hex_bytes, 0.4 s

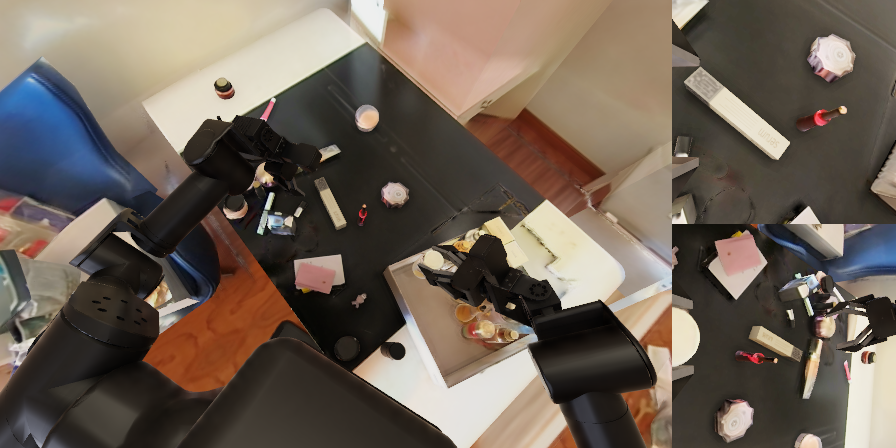R 200 638 158, -57 64 52, 66 -2 75, 43. L -77 714 388, 44 90 -2, -41 18 -89, 68. Camera 862, 0 94 35, 100 0 0

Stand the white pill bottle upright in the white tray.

4FA7E2A1980E7FB80AFFF8A975CA4858262CCA67D9
